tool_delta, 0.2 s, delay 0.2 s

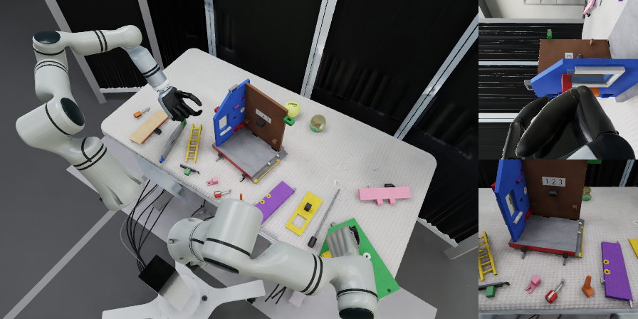R 337 944 302, 36 92 14, -38 1 92, 20, tips -15 98 107, -32 117 133, -29 87 77, -41 86 60, -60 81 54. L -129 779 725, 100 1 1, -1 100 0, 24, tips 16 95 111, 41 115 137, 36 84 80, 48 85 63, 64 81 53. Camera 976, 0 83 55, 100 0 0

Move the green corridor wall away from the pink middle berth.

R501499502500500500480t500500500i500500500m500500500 L500500500500500500506t500500499i500500500
